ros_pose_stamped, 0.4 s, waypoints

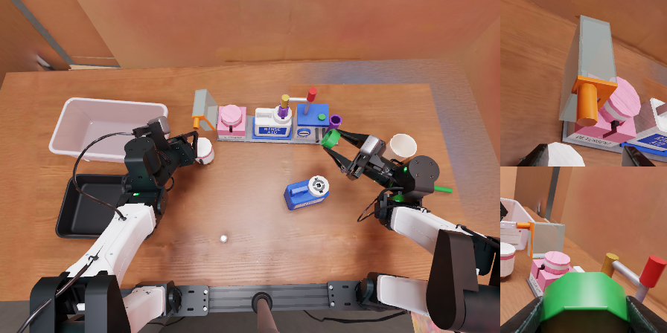R 347 -163 212, 61 79 2, 76 -60 26, 45. L 401 199 156, 84 -32 -43, -6 -85 52, 42. Camera 68 36 801, 35 0 -94, -3 -100 -1
right_pose: {position: {x: 0.3473, y: -0.1635, z: 0.2119}, orientation: {x: -0.582, y: -0.388, z: -0.678, w: 0.227}}
right_gripper: {position: 0.0455}
left_pose: {position: {x: 0.4006, y: 0.1986, z: 0.1557}, orientation: {x: 0.839, y: 0.106, z: 0.472, w: 0.251}}
left_gripper: {position: 0.0417}

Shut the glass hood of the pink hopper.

right_pose: {position: {x: 0.3482, y: -0.1635, z: 0.2096}, orientation: {x: -0.585, y: -0.386, z: -0.676, w: 0.229}}
right_gripper: {position: 0.0000}
left_pose: {position: {x: 0.4055, y: 0.1969, z: 0.1550}, orientation: {x: 0.840, y: 0.106, z: 0.469, w: 0.252}}
